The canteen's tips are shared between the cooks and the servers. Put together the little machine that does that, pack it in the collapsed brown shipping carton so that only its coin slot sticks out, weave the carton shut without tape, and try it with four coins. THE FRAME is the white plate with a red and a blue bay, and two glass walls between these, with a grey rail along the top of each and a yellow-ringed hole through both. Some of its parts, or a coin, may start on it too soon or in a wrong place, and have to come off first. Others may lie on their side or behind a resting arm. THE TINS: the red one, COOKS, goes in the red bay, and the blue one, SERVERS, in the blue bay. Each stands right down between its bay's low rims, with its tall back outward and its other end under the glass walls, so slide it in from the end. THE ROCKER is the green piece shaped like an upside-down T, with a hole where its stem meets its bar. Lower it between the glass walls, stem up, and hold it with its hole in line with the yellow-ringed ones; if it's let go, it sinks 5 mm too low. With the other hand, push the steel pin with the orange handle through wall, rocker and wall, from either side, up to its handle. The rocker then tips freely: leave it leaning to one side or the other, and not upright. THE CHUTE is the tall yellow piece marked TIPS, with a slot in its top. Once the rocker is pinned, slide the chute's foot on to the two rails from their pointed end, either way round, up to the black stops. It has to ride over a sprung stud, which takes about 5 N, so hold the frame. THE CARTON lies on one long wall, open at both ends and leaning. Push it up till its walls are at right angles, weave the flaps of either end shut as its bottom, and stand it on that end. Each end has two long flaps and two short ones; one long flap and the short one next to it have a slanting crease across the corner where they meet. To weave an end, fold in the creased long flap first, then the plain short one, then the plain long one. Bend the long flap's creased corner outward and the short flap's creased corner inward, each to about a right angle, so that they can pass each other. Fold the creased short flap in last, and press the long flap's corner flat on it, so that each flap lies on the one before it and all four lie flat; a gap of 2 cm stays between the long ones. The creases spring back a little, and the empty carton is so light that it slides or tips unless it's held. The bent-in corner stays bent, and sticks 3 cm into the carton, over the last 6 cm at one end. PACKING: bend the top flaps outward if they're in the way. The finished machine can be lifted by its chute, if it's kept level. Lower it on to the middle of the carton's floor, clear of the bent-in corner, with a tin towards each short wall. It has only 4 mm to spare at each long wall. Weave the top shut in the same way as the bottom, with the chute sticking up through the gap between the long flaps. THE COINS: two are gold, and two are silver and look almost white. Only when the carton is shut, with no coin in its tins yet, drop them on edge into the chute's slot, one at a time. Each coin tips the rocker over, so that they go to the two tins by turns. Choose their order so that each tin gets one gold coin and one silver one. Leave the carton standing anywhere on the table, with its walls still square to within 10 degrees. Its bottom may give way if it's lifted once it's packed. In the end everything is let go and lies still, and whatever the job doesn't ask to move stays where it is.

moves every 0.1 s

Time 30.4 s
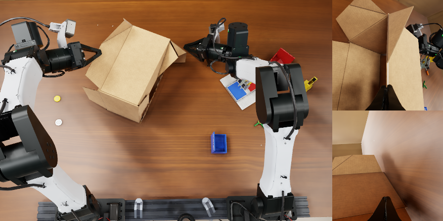C572 R515714379416539538537592486000 L456679357577545545560424473003

R492509499496501500500 L497511500498499504498
R498508499 L498511500498499504498
R501507499 L497511500498499505498
R502507499 L498511499498499504498
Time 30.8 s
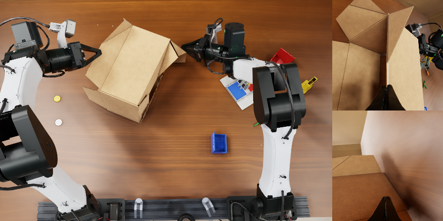C572 R513715379416540538536592484000 L456679357577545545560424473003

R502507498 L497511500498499504498
R502507498 L498511499498499504498
R502506499 L498511499498499504498
R502504499 L498511499498499504498
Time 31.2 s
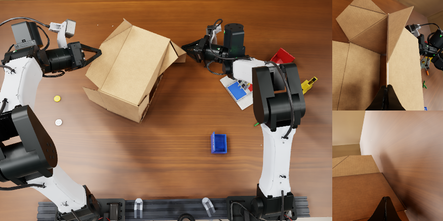C572 R514716378416540537536592483000 L456679357577545545560424473003

R501502499 L498511499498499504498
L498511499497499504498
L498511499497499504498
L498511500498499504498
L497511500498499505498
R501496487 L497511500498499505498
R500492474500500499500 L497511500498499505498
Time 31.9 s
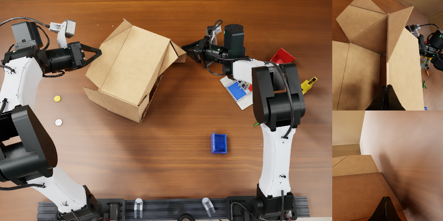C572 R514718377417541537537591482000 L456679357577545545559424473003

R499492462 L498511500498499505498
R496481462 L498510500498499505498
R487475467503500500500 L497511500498499505498
R480478468 L497511500498499505498
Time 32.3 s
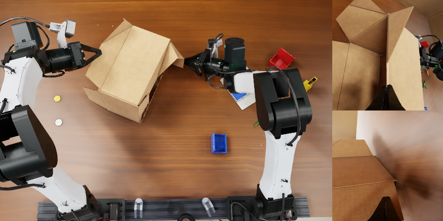C572 R513718366417542537538591481000 L456679357577545545559424473003

R472482472 L498511500498499505498
R467485476 L498511500498499505498
R467487487 L497510500498499505498
R469489494501500501500 L497511500498499505498
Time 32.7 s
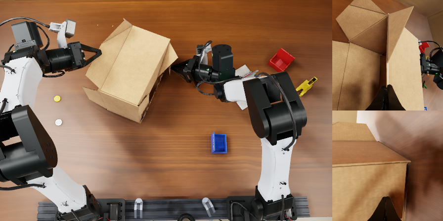C572 R504717360417543537538590481000 L456679357577545545559424473003

R480489498 L497511500498499505498
R487489499 L498511500498499505498
R506476490503497501500 L497511500498499505498
R522464481504495501500 L498511500498499505498
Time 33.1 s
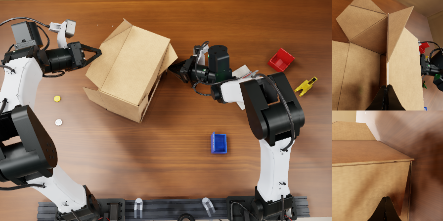C572 R503716358418544536539590479000 L456679357577545545559424473003

R534446475504496501500 L497510500498499505498
R541432479506498502500 L498511500498499505498
R528420487508499502500 L497511500498499505498
R512417490508498502500 L497510500498499505498
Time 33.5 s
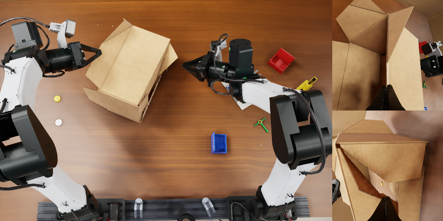C572 R514698353418544536538590478000 L456679357577545545559424473003

R488449499506498502500 L497510500498499505498
R470475513506499501500 L498510500498499505498
R471500514503499501500 L498511500498499505498
R481516513 L497510500498499505498
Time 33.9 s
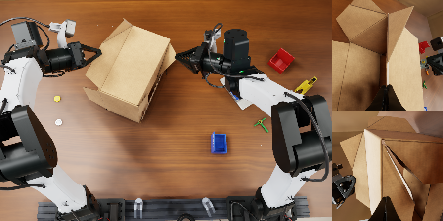C572 R507691356416540537537591484000 L456679357577545545559424473003

R500522514499501500500 L497510500498499505498
R508518516502500500500 L497510500498499505498
R501515518502500500500 L498511500498499505498
R492515519501501500500 L497511500498499505498
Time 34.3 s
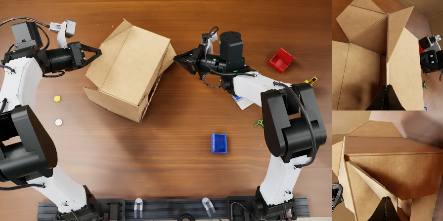C572 R506700360416542536537591482000 L456679357577545545559424473003

R486511517 L497511500498499505498
R484507516 L497511500498499505498
R486501510 L497510500498499505498
R489498506 L497510500498499505498
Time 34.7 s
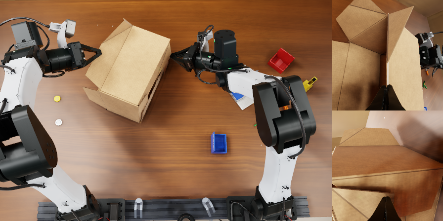C572 R504704364417542536537591481000 L456679357577545545559424473003

R493496503 L497510500498499505498
R494496503 L497511500498499505498
R494496503 L497510500498499505498
R494495502 L498510500498499505498
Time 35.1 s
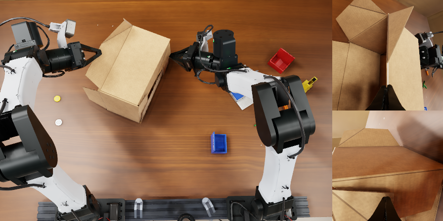C572 R503704364417542537537591481000 L456679357577545545559424473003

R495495502 L497510500498499505498
R497495502 L498511500498499505498
R497495501 L497511500498499505498
R499497500 L497510500498499505498
